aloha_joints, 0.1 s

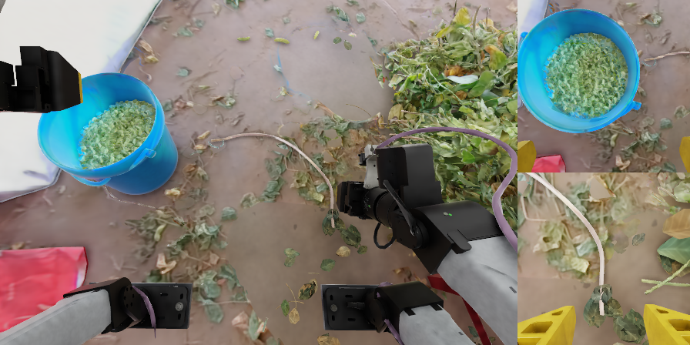R joints 9 58 27 -33 4 11, 221 -214 148, 43 0 -90, -4 -100 -2, 46. L joints 12 78 98 -84 6 11, 276 280 406, 47 0 -89, 0 -100 0, 94. Camera 79 -2 648, 35 0 -93, 1 -100 0
[0.209, 1.355, 1.717, -1.460, 0.098, 0.184, 1.00, 0.163, 1.017, 0.464, -0.582, 0.073, 0.191, 0.49]

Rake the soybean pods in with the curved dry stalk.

[0.209, 1.355, 1.717, -1.460, 0.098, 0.184, 1.00, 0.227, 1.062, 0.356, -0.391, 0.117, 0.281, 0.40]
